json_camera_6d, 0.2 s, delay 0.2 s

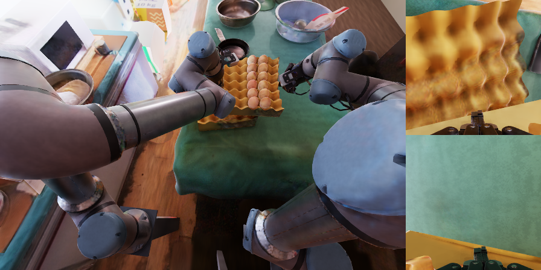R 353 -229 747, -15 5 99, -10 99 -7, 1. L 85 -237 772, 31 9 95, 4 -100 8, 0. Camera 740, -5 -44 -89
{"right": {"position": [0.353, -0.229, 0.747], "rotation": [0.983, 0.113, 0.145, -0.104, 0.992, -0.069], "gripper": 0.001}, "left": {"position": [0.085, -0.237, 0.772], "rotation": [-0.951, -0.012, 0.308, 0.039, -0.996, 0.082], "gripper": 0.000}}

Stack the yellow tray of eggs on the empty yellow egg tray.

{"right": {"position": [0.227, -0.246, 0.765], "rotation": [0.968, -0.052, 0.244, 0.072, 0.994, -0.077], "gripper": 0.000}, "left": {"position": [-0.028, -0.211, 0.764], "rotation": [-0.958, 0.152, 0.243, -0.136, -0.987, 0.079], "gripper": 0.000}}
